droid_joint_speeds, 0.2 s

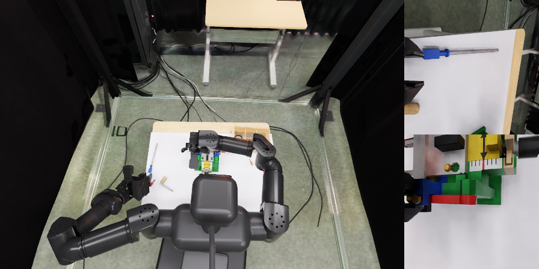R joints -78 -11 92 -87 27 -9 81, 444 77 128, 26 0 -97, 3 100 0, 9. L joints -74 113 -124 -130 80 2 0, 293 355 58, 67 -35 -65, -22 -94 28, 30. Camera -88 36 1337, 46 1 -89, 3 -100 1

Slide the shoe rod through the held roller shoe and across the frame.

[0.00, 0.00, 0.00, 0.00, 0.00, 0.00, 0.00, 1.00, 0.00, -0.02, -0.15, -0.01, -0.18, -0.22, 0.18, 0.72]
